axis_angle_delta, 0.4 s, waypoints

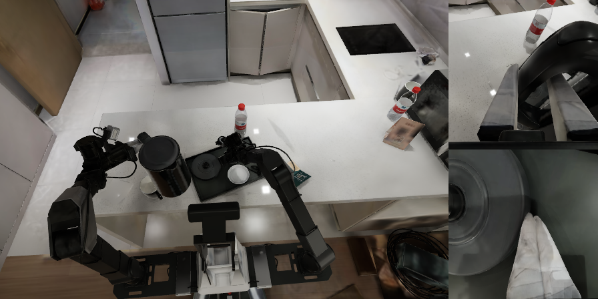R 476 -20 18, 33 53 -78, 59 -76 -27, 0. L 401 261 318, 68 -69 -27, -60 -72 35, 29. Camera -107 -22 1022, 54 -1 -84, -6 -100 -2

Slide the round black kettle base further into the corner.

right position: -0.1 0.5 0.3; rotation: 0.64 -0.76 0.11 0.8; gripper: 0.0
left position: 0.0 0.0 0.0; gripper: 0.0
